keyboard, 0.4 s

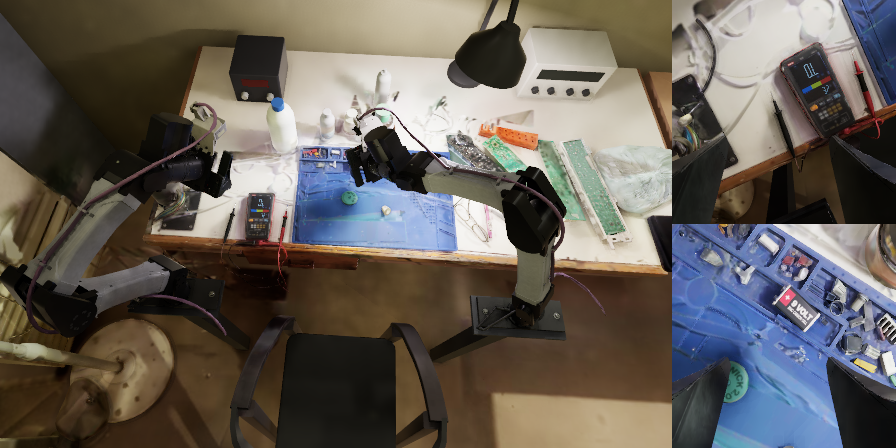R 85 890 585, -39 63 67, 86 0 50, 73. L -271 772 479, 32 74 59, 88 0 -48, 75. Camera 984, 1 91 42, 100 -1 0

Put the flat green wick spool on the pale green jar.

R> a18 f18 s34 i1 q2 x1 L> x1
